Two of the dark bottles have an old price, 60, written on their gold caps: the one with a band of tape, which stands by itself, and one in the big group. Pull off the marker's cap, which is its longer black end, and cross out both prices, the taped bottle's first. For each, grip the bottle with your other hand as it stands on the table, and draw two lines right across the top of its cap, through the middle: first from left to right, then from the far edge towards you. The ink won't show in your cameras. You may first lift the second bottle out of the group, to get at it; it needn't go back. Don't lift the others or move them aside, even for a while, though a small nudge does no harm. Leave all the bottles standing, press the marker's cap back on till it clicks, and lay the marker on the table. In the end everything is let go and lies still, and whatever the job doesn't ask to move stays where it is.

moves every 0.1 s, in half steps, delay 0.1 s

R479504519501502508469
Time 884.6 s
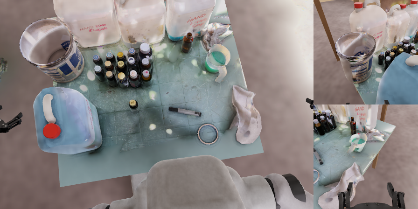C576 R634699312447559561576500565071e633669200 L373698297527559576593503464071e404681184

R456510535504504515469
R421516558506506525480
R400520574506508534495
R387522580506506536500
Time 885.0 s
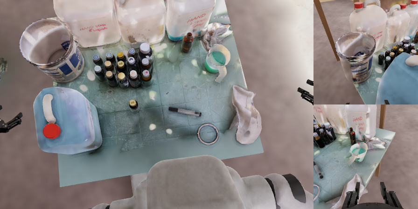C576 R624701321443549566579509561041e633672202 L373698297527559576593503464071e404681184

R385522580506506536500
R385522580506506534500
R383520580506504534500
R378518573507500528500
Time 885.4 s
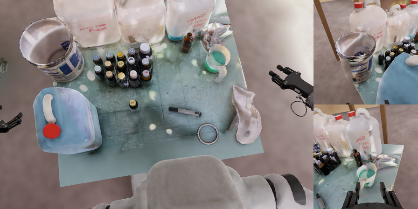C576 R603706338438531572578526556040e634680211 L373698297527559576593503464071e404681184

R375520566507498521500
R369518557504492515500
R366518548503488509500
R365516540502484498500
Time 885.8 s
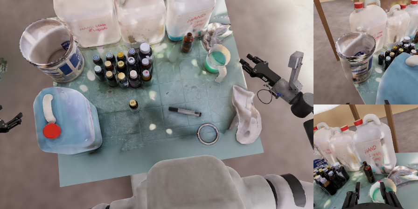C576 R578712351433519572573535558040e636685225 L373698297527559576593503464071e404681184

R364516534501480492500
R364510526503476484500
R363506517501474480500
R360500511502470474500
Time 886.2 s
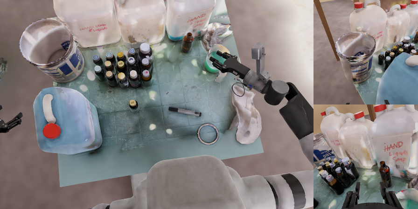C576 R551718356426527561567530568040e633689243 L373698297527559576593503464071e404681184

R359500505503468470500
R360498503503468470500
R356498500501466470500
R356498500501466468500
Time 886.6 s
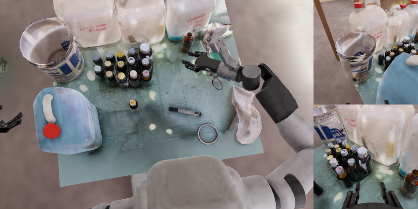C576 R523722355422546543555516582040e621697262 L373698297527559576593503464071e404681184

R356498500501466468500
R356502498499464467500
R356504498499464467500
R362502501501468468500
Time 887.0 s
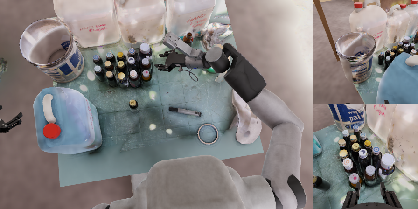C576 R495726354428566523536506593040e601696284 L373698297527559576593503464071e404681184

R366504500501468468500
R397502499500476474500
R425500501501482480500
R463500504502492490500
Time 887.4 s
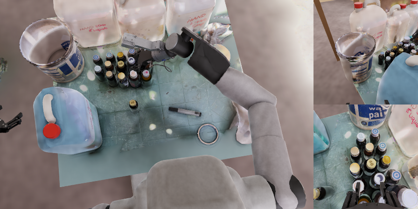C576 R471728353440579509517502599040e577686299 L373698297527559576593503464071e404681184

R487496504
R501500504
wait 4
R488516508
R475534514
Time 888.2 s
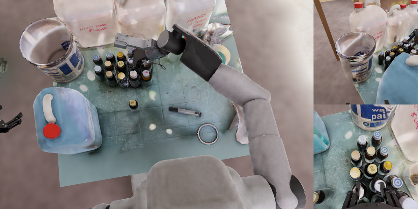C576 R468728354442581509515500599040e571683301 L373698297527559576593503464071e404681184

R467544513
R465548512
R472542507
R479534503
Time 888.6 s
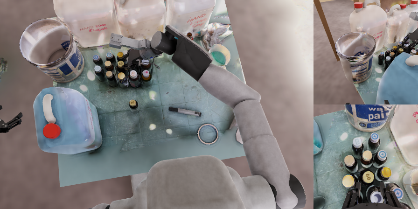C576 R462736357442581509515500599040e563683300 L373698297527559576593503464071e404681184

R482528501
R480528501
R480528499
R482528499
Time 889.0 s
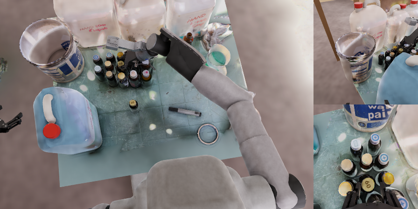C576 R458741358442581509515500599040e558684299 L373698297527559576593503464071e404681184

R490518498
R496508497
hold
hold
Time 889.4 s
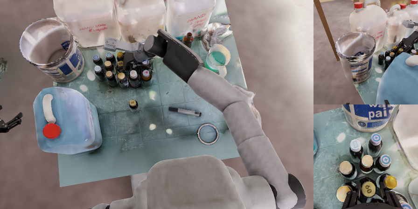C576 R456744359442581509515500599040e555684298 L373698297527559576593503464071e404681184

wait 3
R500502498500500500461
R500502498500500500461
R498500498500500500473
R500500498500500500473
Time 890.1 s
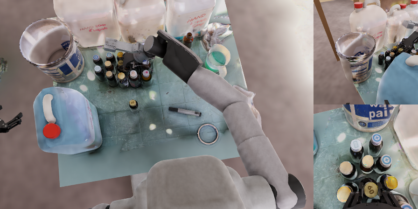C576 R456744358442581509515500599028e554684298 L373698297527559576593503464071e404681184

R500500498500500500473
hold
R500480500
R500458500
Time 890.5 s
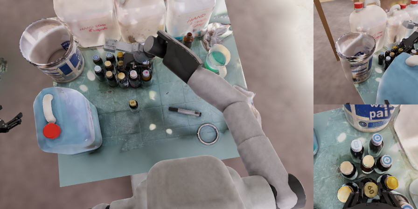C576 R456744358442581508515501599028e555684299 L373698297527559576593503464071e404681184

R497428504
R495410505
R495384505
R497362506e510434524
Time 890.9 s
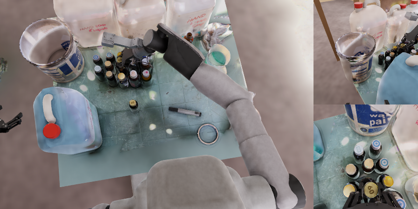C576 R457732357443582508515502599028e557680301 L373698297527559576593503464071e404681184

R496374501e509436520
R499400496504496501490
R497444459502490500490
R496468430504488501490
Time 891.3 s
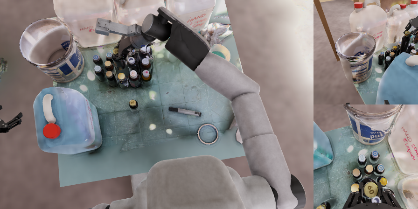C576 R456711355442581507514501599028e559671304 L373698297527559576593503464071e404681184

R494488391502482500490
R493494371500478502490
R494506379500478502490
R497518400500482502490
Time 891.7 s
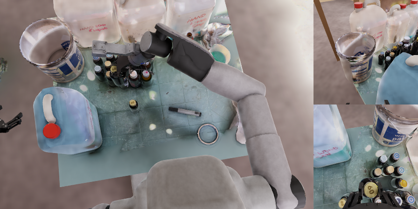C576 R455709334442581501501500600028e565675303 L373698297527559576593503464071e404681184

R499554435500488502490
R498584461500494500490
R503614484
R500624490e510546479
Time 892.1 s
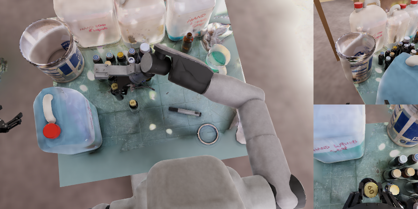C576 R455721323441581497494499600028e568684300 L373698297527559576593503464071e404681184

R503602496e507532485
R505572497
R500540500
R500530498
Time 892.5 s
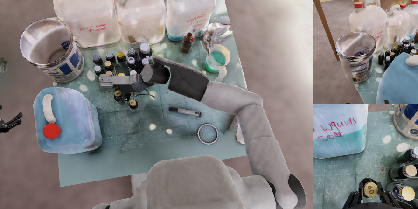C576 R455739322442581497494500600028e570691297 L373698297527559576593503464071e404681184

R498522500
R498524500
R498514500
hold
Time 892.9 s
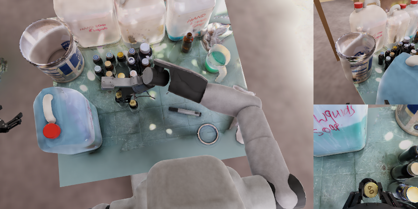C576 R455744322442581497494500600028e569693296 L373698297527559576593503464071e404681184

hold
hold
R494488497
R490478496
R472478487
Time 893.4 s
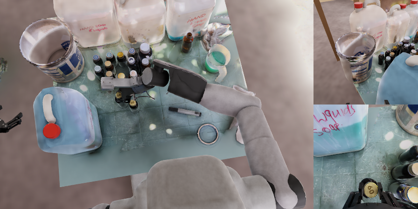C576 R455744321442582497495500600028e569693296 L373698297527559576593503464071e404681184

R453482478
R455492476
R467500482
R483510493
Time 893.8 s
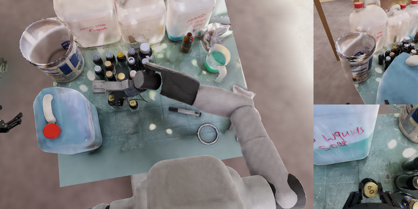C576 R448742318442581497494500600028e563693295 L373698297527559576593503464071e404681184

R492516497
R498512500
Re501492504
Re503490507
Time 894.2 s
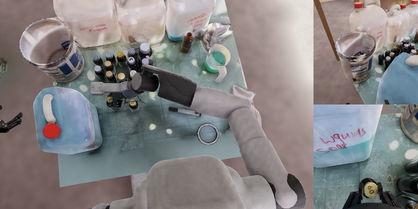C576 R446744317442581496494500600028e562694295 L373698297527559576593503464071e404681184

hold
R503500505
R503500505
R501500504
hold
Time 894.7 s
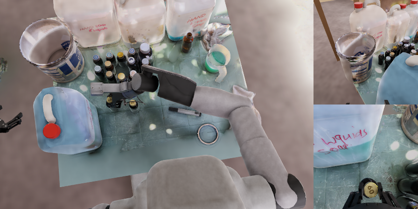C576 R446744317442581496494500600028e562693295 L373698297527559576593503464071e404681184

hold
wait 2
R500500500498500500515
R500500498498500500515
R500500498500500500513
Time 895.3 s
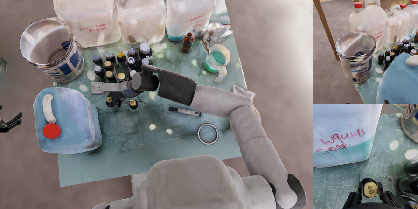C576 R446744317442581496494501600034e562692295 L373698297527559576593503464071e404681184

hold
hold
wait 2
R514480500
R530460501
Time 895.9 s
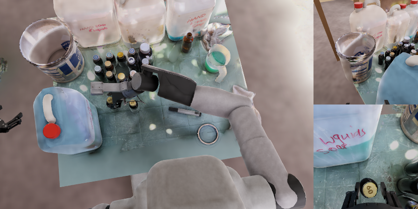C576 R447744317442581496494501600042e563692296 L373698297527559576593503464071e404681184

R560458502505486497500
R585468498506472489500
R613484503511460482500
R626490501514452478500
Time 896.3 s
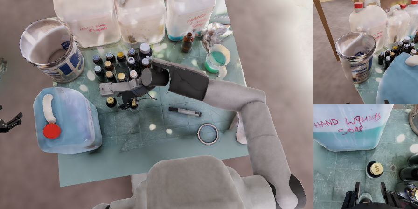C576 R460738314448584488479501598042e573685300 L373698297527559576593503464071e404681184

R633496502516450476500
R632496500514450478500
R626498499514450478500
R622498498514450480500
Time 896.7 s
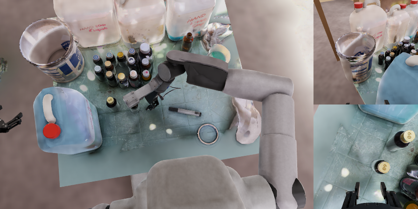C576 R487738311468593479444499583042e585670303 L373698297527559576593503464071e404681184

R604504497513448486500
R589512501512448490500
R575518499509446493500
R567520499509444497500e521462495
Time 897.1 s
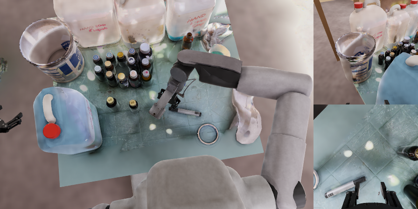C576 R507740310485597478416500554042e593662302 L373698297527559576593503464071e404681184

R565522499509446497500e519460495
R569520502511446496500
R565520501509444497500
R563520497507446497500
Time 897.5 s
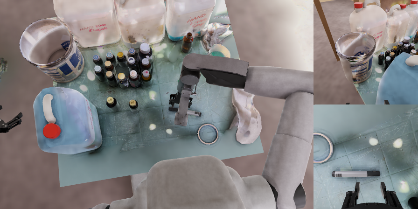C576 R521745309496598481401499515042e597657301 L373698297527559576593503464071e404681184

R559520498509446497500e517474493
R553520497506444499500e513470494
R541514499504444499500
R524510500504446499500
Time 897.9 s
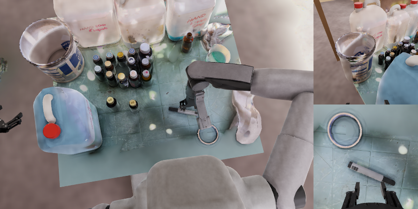C576 R533750309504599486404500473042e600653300 L373698297527559576593503464071e404681184

R506506499502444500500
R495504495500444500500e474488510
R490506496500444500500e472492511
R493504503500444498500
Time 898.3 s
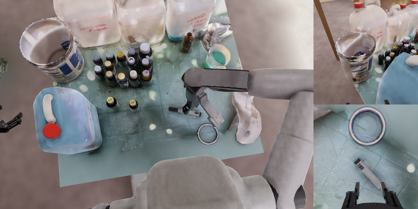C576 R534751308509599490423501436042e598653301 L373698297527559576593503464071e404681184

R492504501500444500500
R488504498500444502500
R489506494498446502500
R491504494498446500500e445426511
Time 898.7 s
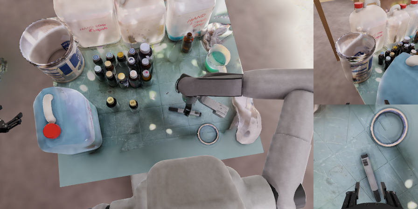C576 R533753309512599495455500411042e594654302 L373698297527559576593503464071e404681184

R501498504501456496500e454438506
R501496504503466496500e471464503
R500498502502484498500
hold
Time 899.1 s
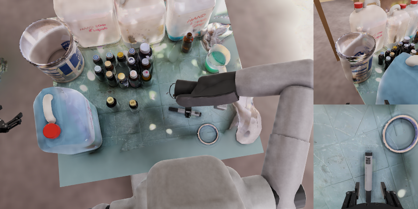C576 R532753309514599498480501402042e587645304 L373698297527559576593503464071e404681184

hold
hold
R504518501503500509500
R508538499503500519500
R515556492499502518500
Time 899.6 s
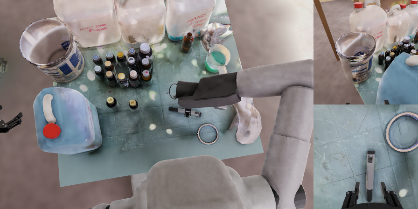C576 R532755310509600501482502402042e589646303 L373698297527559576593503464071e404681184

R515564492500502514500e521518495
R510556491499500508500e500514502
R509542493
R502532498
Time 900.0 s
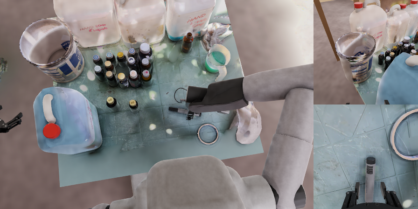C576 R534766309500600501482501402042e593650302 L373698297527559576593503464071e404681184

R502528498
R502516500
R502506500
hold
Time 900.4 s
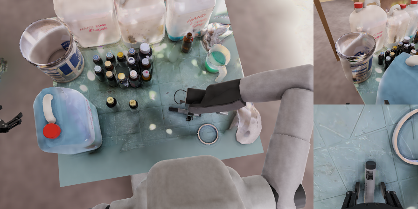C576 R534770309500600500482500402042e592652303 L373698297527559576593503464071e404681184

hold
R500502500500502500460
R500502500500502500460
R500500500500500500471
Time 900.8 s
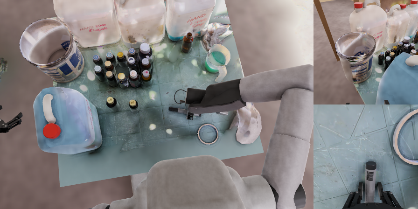C576 R534770309500600501481501402024e592653303 L373698297527559576593503464071e403681184

R498500502500500500483 Le496474487
R498500502500500500483 Le496474487
R500500500502500500483 L499506496
hold
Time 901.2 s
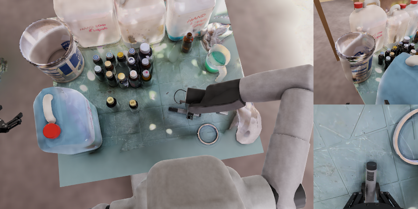C576 R534771309500600501481501402019e592653303 L373698296527559576593503464071e403679183

R499500496
R498478498498502500490
R498458500
R499460506502516498490
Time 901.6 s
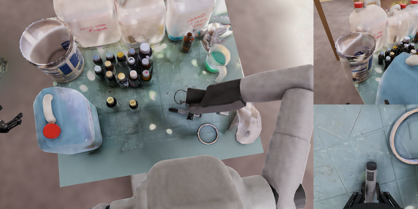C576 R534768308501600500481500402019e592652303 L373698296527559576593502464071e403678183

R499472506500528498490 Le497478491
R500482502496540497490 Le495474491
R501486504497552495490 L498506498
R501488506499556494490e491488503
